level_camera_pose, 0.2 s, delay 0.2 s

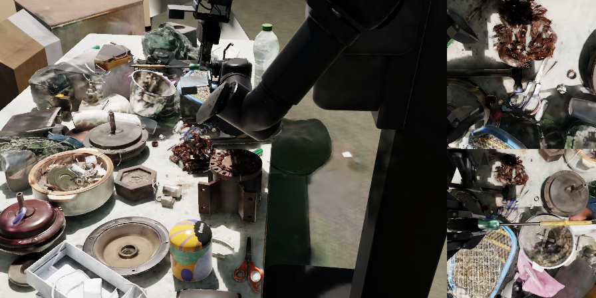R -60 539 1404, -17 98 -4, -21 0 98, 22. L 0 673 1263, -9 96 25, -8 -26 96, 101. Camera 741, 0 51 86, 100 0 0
R485635601483598496479500598022 L500668566491596525492474596101

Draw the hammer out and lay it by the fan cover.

R485635601482598496479500598000 L501673566491596525492474596036
